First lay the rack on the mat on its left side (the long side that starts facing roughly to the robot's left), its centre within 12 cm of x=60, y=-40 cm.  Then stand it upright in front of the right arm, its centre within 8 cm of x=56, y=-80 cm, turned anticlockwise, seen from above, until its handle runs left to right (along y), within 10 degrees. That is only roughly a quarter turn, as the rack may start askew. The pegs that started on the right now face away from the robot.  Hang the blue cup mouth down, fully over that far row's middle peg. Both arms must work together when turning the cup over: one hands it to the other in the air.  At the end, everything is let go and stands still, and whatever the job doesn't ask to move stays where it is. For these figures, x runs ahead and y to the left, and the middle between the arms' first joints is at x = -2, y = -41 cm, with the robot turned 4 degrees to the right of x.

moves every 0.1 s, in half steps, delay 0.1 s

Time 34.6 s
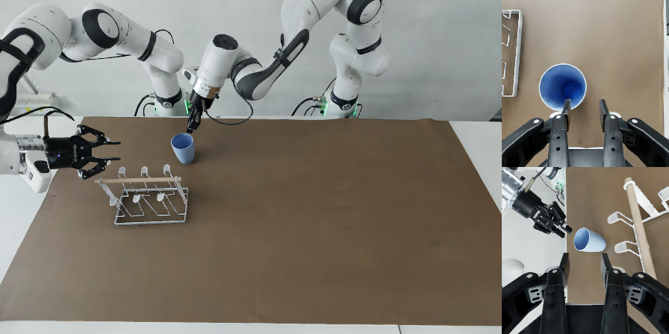C554 R411657375564556552494571430039e378620453 L446693429458591494494503600038e575601482

L452562492
L464550490
L474536490
L482516492
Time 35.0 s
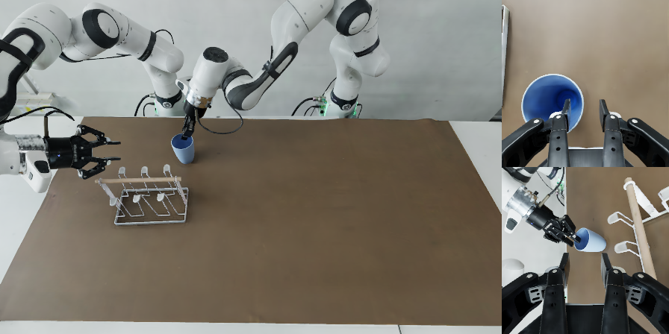C554 R411657375564556552494571430039e378620453 L440702429459591496495502600038e569606478

L488502492
L492494494
L494492494
L494494494
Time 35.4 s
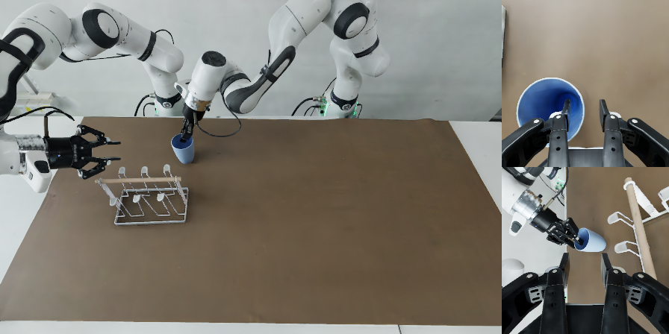C554 R411657375564556552494571430039e378620453 L439705428459591496495502600038e567608477

L496496496
L498498498500500502461
L500500500500500502461
L502502500500500502461
